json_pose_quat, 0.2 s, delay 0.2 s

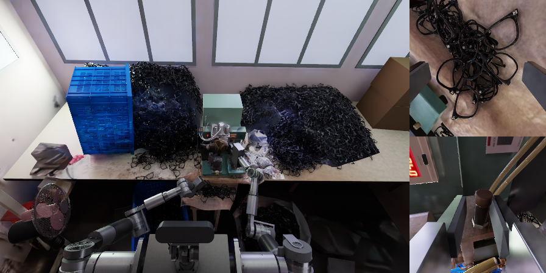R 783 -255 312, 92 31 -24, -25 -1 -97, 18. L 551 -40 76, 28 -39 -88, -50 72 -48, 73. Camera -123 -44 1362, 69 -1 -72, 0 -100 2
{"right": {"position": [0.783, -0.255, 0.312], "rotation": [0.512, -0.624, 0.481, -0.341], "gripper": 0.018}, "left": {"position": [0.551, -0.040, 0.076], "rotation": [0.076, -0.290, 0.925, -0.234], "gripper": 0.073}}

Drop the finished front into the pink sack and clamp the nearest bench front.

{"right": {"position": [0.784, -0.255, 0.315], "rotation": [0.520, -0.614, 0.480, -0.348], "gripper": 0.015}, "left": {"position": [0.523, 0.026, 0.147], "rotation": [0.088, -0.282, 0.918, -0.265]}}
